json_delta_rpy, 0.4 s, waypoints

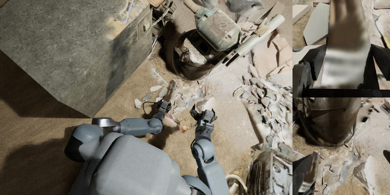R 420 -213 373, 81 12 -57, 15 -99 0, 101. L 437 -14 20, 76 -1 -65, 2 -100 3, 65. Camera 115 6 1428, 20 9 -98, 42 -91 0

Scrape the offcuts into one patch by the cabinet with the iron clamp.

{"left": {"position": {"x": -10.6, "y": 53.7, "z": -3.1}, "rotation": {"roll": 0.3, "pitch": 0.1, "yaw": 9.6}, "grip": 0.25}}
